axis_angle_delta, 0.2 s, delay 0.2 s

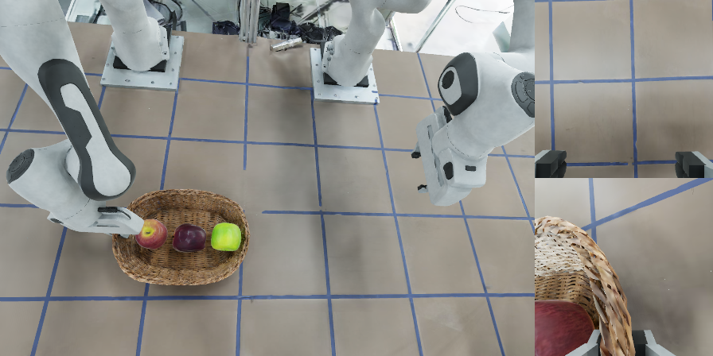R 644 -312 68, 24 37 -90, -11 -91 -40, 10. L 523 407 267, -1 0 -100, 100 -3 -1, 77. Camera 809 -25 847, -40 11 -91, 0 99 12

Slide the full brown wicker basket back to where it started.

right position: 0.1 -7.5 0.3; rotation: 0.92 0.02 0.40 2.3; gripper: 0.0
left gripper: 7.8
